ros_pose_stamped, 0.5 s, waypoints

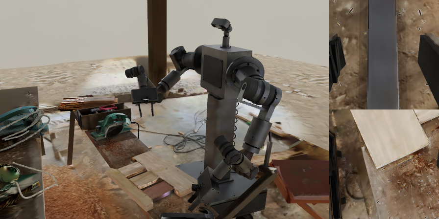R 462 -23 278, 4 50 -86, 100 -9 0, 69. L 460 647 89, 52 -21 -83, -37 -93 0, 47. Camera 939 1617 935, -32 -88 -34, -94 34 0
right_pose: {position: {x: 0.4619, y: -0.0230, z: 0.2779}, orientation: {x: -0.712, y: -0.652, z: -0.191, w: 0.178}}
right_gripper: {position: 0.0686}
left_pose: {position: {x: 0.4596, y: 0.6467, z: 0.0886}, orientation: {x: 0.938, y: -0.181, z: 0.288, w: 0.058}}
left_gripper: {position: 0.0472}

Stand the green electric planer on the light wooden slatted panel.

right_pose: {position: {x: 0.4707, y: -0.0316, z: 0.2735}, orientation: {x: -0.722, y: -0.638, z: -0.197, w: 0.179}}
right_gripper: {position: 0.0674}
left_pose: {position: {x: 0.4774, y: 0.6411, z: 0.1112}, orientation: {x: 0.938, y: -0.178, z: 0.291, w: 0.060}}
left_gripper: {position: 0.0462}
